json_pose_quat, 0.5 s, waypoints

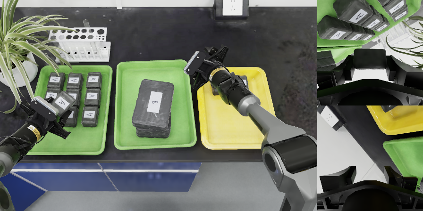R 546 -122 169, 83 27 -48, -54 55 -63, 62. L 372 338 138, 84 -24 -49, 46 78 42, 53. Camera -25 6 896, 48 1 -88, 2 -100 -1
{"right": {"position": [0.546, -0.122, 0.169], "rotation": [0.492, -0.456, 0.731, -0.125], "gripper": 0.062}, "left": {"position": [0.372, 0.338, 0.138], "rotation": [0.502, 0.326, 0.799, 0.057], "gripper": 0.053}}

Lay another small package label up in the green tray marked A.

{"right": {"position": [0.553, -0.238, 0.117], "rotation": [0.387, -0.221, 0.893, -0.061], "gripper": 0.061}, "left": {"position": [0.306, 0.407, 0.091], "rotation": [0.426, 0.040, 0.904, 0.001], "gripper": 0.012}}
